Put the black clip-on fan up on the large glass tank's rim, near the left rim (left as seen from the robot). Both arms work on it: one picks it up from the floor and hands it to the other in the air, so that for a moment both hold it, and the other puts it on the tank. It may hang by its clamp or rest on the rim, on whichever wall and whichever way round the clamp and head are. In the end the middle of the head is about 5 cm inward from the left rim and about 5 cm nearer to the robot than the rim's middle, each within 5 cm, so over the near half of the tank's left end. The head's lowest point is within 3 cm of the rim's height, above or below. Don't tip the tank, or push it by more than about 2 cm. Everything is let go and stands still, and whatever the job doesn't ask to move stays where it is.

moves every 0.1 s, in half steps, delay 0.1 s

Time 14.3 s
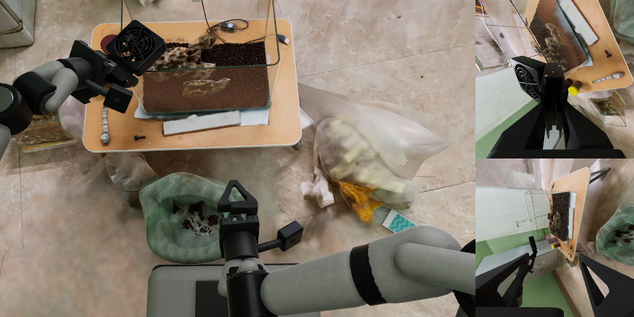C573 R501675283490548587501587451084e563587244 L437676353528578555451561438022e405622240

Re493490493 L495492506
L496492504
L496494504
L496494504
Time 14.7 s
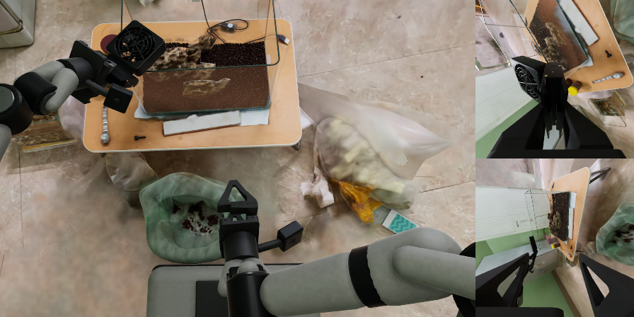C573 R500675283490548587501587451084e562587244 L437676353528578555451561438022e405622240

L498494504
L498496502
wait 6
L502508502502498500490
L504518504
